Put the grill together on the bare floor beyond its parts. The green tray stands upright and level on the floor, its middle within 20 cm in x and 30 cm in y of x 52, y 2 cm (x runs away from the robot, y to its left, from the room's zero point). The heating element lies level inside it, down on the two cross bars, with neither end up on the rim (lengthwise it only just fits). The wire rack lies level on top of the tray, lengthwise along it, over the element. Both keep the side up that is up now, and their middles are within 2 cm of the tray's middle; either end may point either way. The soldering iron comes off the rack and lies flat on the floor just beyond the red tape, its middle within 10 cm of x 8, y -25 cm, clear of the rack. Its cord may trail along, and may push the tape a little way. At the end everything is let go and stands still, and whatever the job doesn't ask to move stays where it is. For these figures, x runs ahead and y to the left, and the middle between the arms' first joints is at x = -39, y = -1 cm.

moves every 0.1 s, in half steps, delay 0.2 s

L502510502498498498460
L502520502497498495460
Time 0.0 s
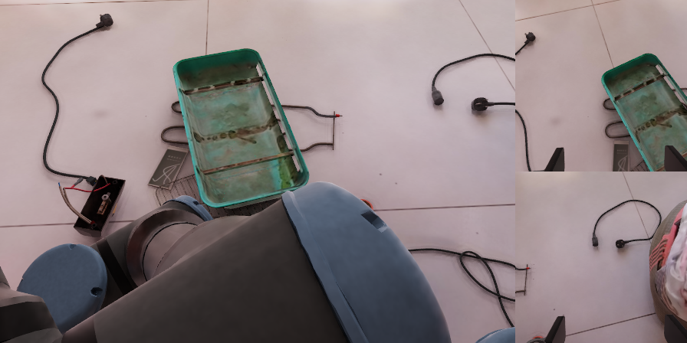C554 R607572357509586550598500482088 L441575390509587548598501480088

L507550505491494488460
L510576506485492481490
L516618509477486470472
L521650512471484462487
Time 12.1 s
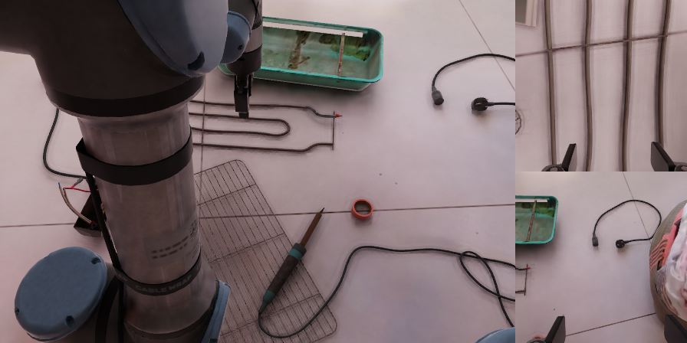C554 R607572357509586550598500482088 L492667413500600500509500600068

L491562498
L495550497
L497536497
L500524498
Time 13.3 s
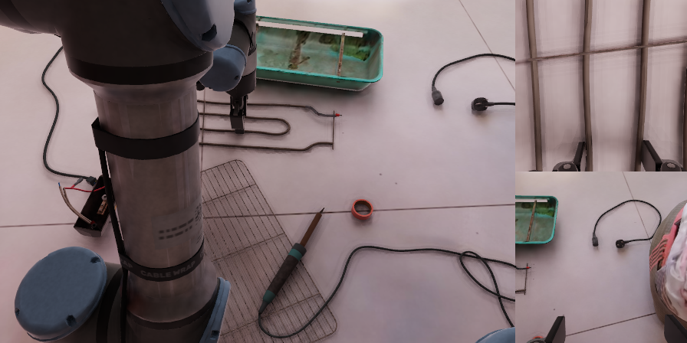C554 R607572357509586550598500482088 L490678413500600500509500600054

L500504498
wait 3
L500502500500500500460
L500500500500500500460
L500500500500500500460
hold
L500500500500500498460
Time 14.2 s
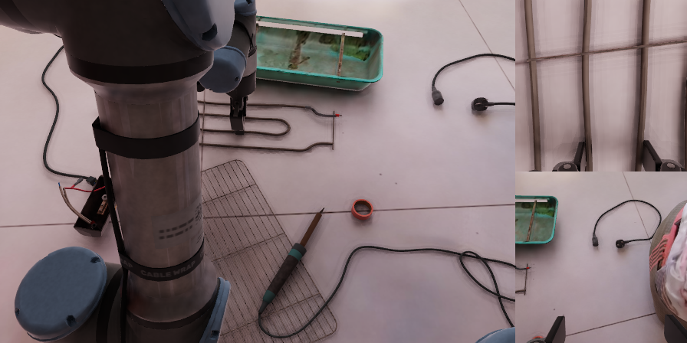C554 R607572357509586550598500482088 L490678413499600500509500600053

L500500500500500498460
L500500500500500498460
hold
hold
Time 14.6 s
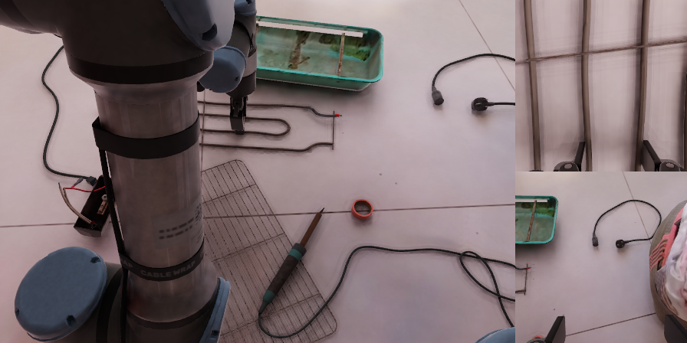C554 R607572357509586550598500482088 L490678413500600500508500600052

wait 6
L500488500
L500478500
L500448498
L500416502
L502374508
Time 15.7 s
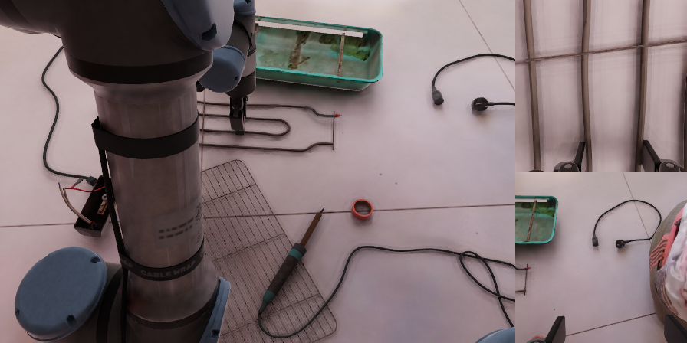C554 R607572357509586550598500482088 L490677412500600500508500600052

L503340512
L511332549500504500490
L519334584500506500490
L530374631502508500490
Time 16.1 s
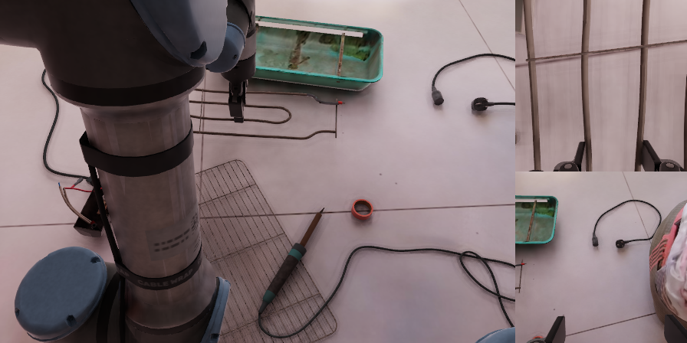C554 R607572357509586550598500482088 L490665413500600500508500600052

L538410666502510500490
L541448690502512500490
L544472703500512500490
L545486707500512500490
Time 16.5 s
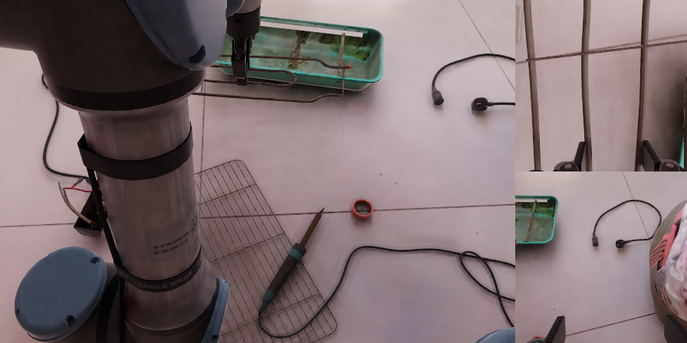C554 R607572357509586550598500482088 L493649426500600500511500599052

L546494709500512500490
L541496688500512500490
L536498668500510500490
L527498629500508500490
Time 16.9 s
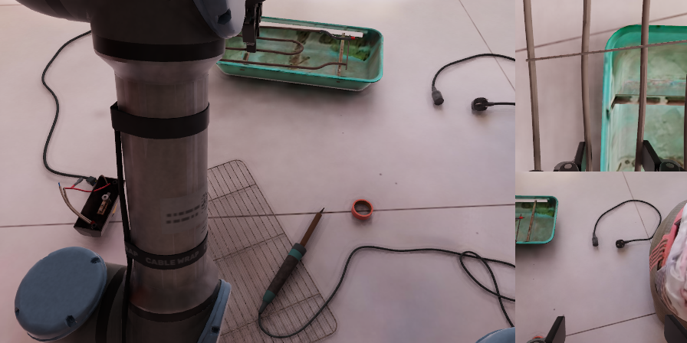C554 R607572357509586550598500482088 L499647454500600500517500599052

L522498597500506500490
L514498562
L508498537
L504498519
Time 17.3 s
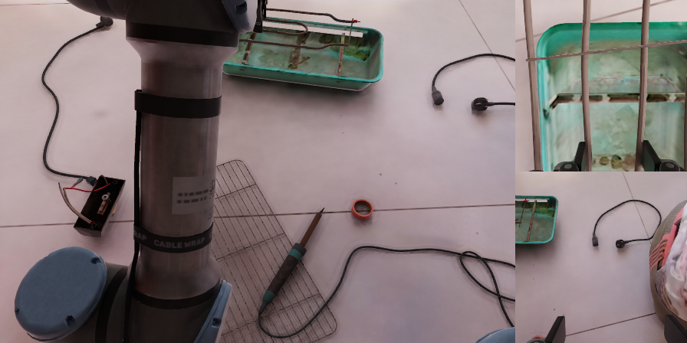C554 R607572357509586550598500482088 L502647468500600500519500598052

L502498510
L501498504
hold
hold
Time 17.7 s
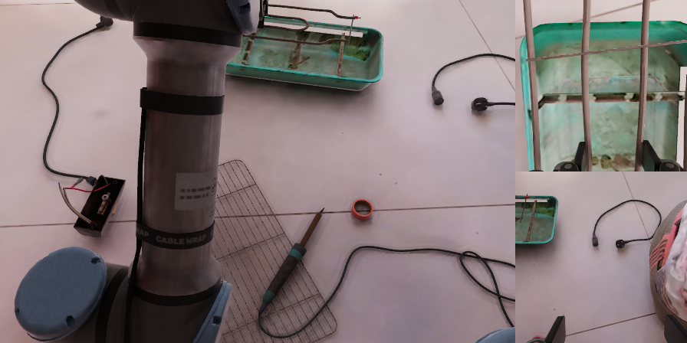C554 R607572357509586550598500482088 L503647472500600500520500598052

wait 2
L507504496
L517506494
L543514490
L567524487
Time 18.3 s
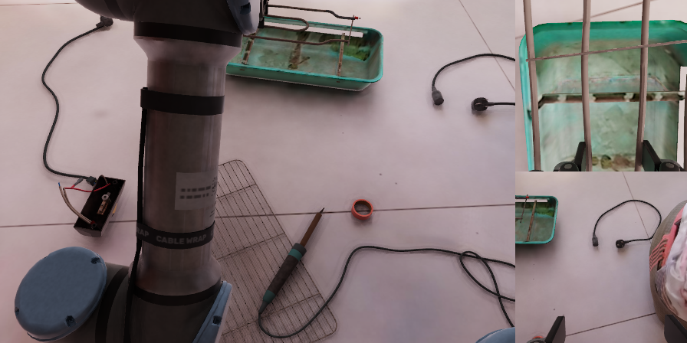C554 R607572357509586550598500482088 L503647471500600500521500598052

L584540483
L594556481
L580568484
L561576488
